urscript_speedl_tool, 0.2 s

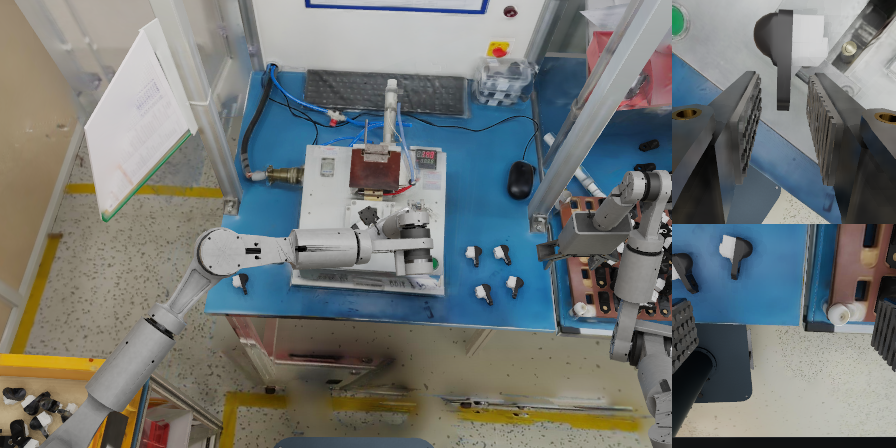R 447 1104 453, 3 100 1, 100 -3 -3, 81. L 40 1083 505, -19 92 33, 85 -2 53, 24. Camera 1302, -2 89 45, 100 2 0

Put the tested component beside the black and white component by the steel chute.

speedl(in_tool([0.000, 0.000, 0.000, 0.00, 0.00, 0.00]), a=5) # right
rq_move(0) # right
speedl(in_tool([0.001, -0.002, 0.011, 0.00, 0.00, 0.00]), a=5) # left
rq_move(182) # left
